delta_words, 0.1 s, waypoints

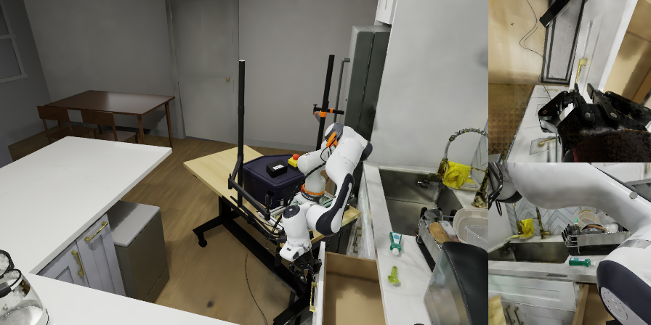R 269 1013 959, 27 96 -6, 96 -27 -8, 27. Camera 1178, 0 44 90, 100 0 0

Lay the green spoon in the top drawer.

R right 67 up 85 near 15 tipaway 2 ccw 3 tipleft 12 close 1
